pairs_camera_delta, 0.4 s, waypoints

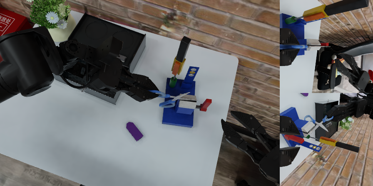R 237 71 615, -52 -61 60, 75 -67 -2, 28. L 35 0 655, 81 32 48, -14 92 -37, 9. Camera 771, 0 -38 -93

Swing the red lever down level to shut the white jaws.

R: position x=+8 y=+4 z=+7 rotation rx=-7.6 ry=-10.1 rz=+11.9 grip=+4 | L: position x=+0 y=+0 z=+0 grip=-9
